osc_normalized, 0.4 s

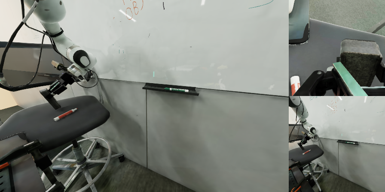R 323 423 116, -81 14 -58, 8 99 13, 52. Camera 249 -316 302, 75 55 -38, 59 -81 -2

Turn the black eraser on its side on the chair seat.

[0.032, -0.022, -0.047, 0.027, 0.159, -0.116, 0.73]
